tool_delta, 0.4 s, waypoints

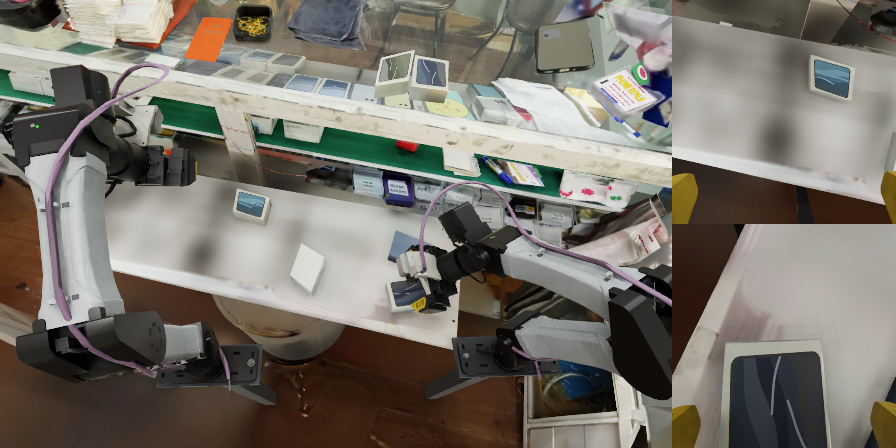R 157 780 291, -63 78 -6, -12 -2 99, 84. L -322 529 409, 0 89 46, 100 0 0, 94. Camera 849, -1 87 50, 100 1 0

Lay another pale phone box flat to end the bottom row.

R493499542500501500499 L500500500500500500501
